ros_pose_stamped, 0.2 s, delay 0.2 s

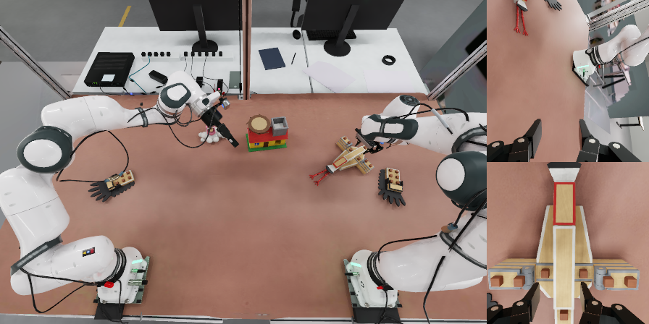R 546 -591 108, -1 0 -100, 86 51 -1, 51. L 452 45 302, -60 -66 -46, -52 -11 85, 46. Camera 1 -1 1046, 44 1 -90, 1 -100 -1
right_pose: {position: {x: 0.5463, y: -0.5905, z: 0.1084}, orientation: {x: -0.493, y: -0.870, z: 0.001, w: 0.003}}
right_gripper: {position: 0.0511}
left_pose: {position: {x: 0.4517, y: 0.0448, z: 0.3016}, orientation: {x: 0.738, y: -0.428, z: -0.108, w: 0.510}}
left_gripper: {position: 0.0464}

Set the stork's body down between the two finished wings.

right_pose: {position: {x: 0.5497, y: -0.5880, z: 0.1073}, orientation: {x: -0.495, y: -0.869, z: -0.002, w: 0.007}}
right_gripper: {position: 0.0519}
left_gripper: {position: 0.0469}
